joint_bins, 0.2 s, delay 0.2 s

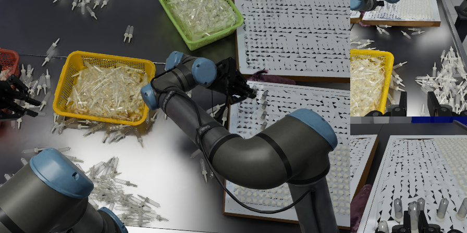R joints -53 -131 -76 -110 47 148, 629 -218 113, -3 -88 -48, -100 3 0, 12. L joints -38 -95 -90 -123 63 150, 420 422 319, 0 -72 -69, -100 0 1, 29. Camera -24 -5 1273, 43 3 -90, 8 -100 0

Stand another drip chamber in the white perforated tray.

128 127 127 130 128 128 0 128 128 128 128 128 128 87
